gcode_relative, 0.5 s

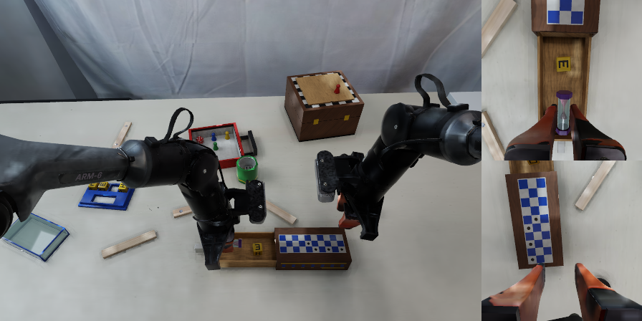R 244 -220 94, 5 18 -98, 99 -13 2, 30. L 221 -4 48, -2 -18 -98, -100 5 1, 13. Camera -75 -37 592, 68 0 -73, -3 -100 -3

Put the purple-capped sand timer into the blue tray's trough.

T1 G91 G1 X53.8 Y-10.2 Z15.4 A0.5 B-1.0 C-12.8 S26.4
T2 G91 G1 X31.0 Y62.4 Z5.7 A3.8 B-0.9 C-1.2 S0.0
